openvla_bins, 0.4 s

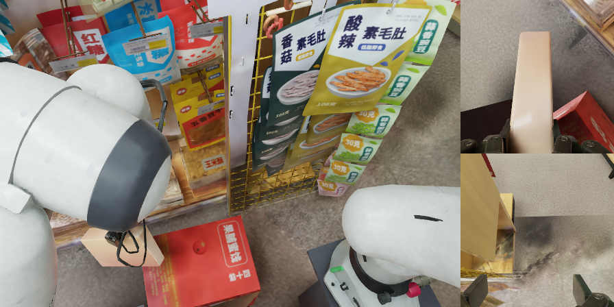R 521 -305 735, -14 0 99, 96 -26 14, 88. L -271 209 987, -27 66 70, 35 -61 71, 41. Camera 1367, 0 -46 -89

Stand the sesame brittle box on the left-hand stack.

128 128 128 128 128 128 255 85 133 135 127 217 137 3
